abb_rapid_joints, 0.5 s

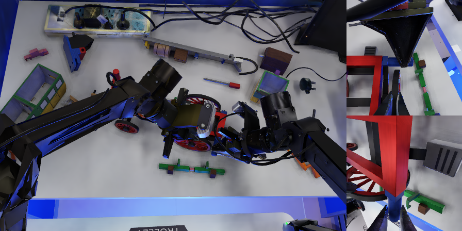R joints 11 76 40 -37 -38 29, 224 -152 79, 9 65 -76, -20 -73 -65, 16. L joints -45 114 84 -34 38 54, 252 -96 99, -22 -68 -70, -95 30 1, 8. Camera -4 10 856, 38 -7 -92, -4 -100 6
T_ROB_R: MoveAbsJ [10.9,76.1,40.4,-36.5,-38.0,29.3], vmax, fine, tool0;
T_ROB_R: g_MoveTo 16.0;
T_ROB_L: MoveAbsJ [-45.2,114.2,84.2,-34.1,37.9,54.5], vmax, fine, tool0;
T_ROB_L: g_MoveTo 7.6;

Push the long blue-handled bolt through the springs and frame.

T_ROB_R: MoveAbsJ [10.8,76.0,40.6,-36.9,-38.0,29.0], vmax, fine, tool0;
T_ROB_R: g_MoveTo 25.7;
T_ROB_L: MoveAbsJ [-45.3,114.2,84.0,-34.2,38.3,54.8], vmax, fine, tool0;
T_ROB_L: g_MoveTo 0.0;
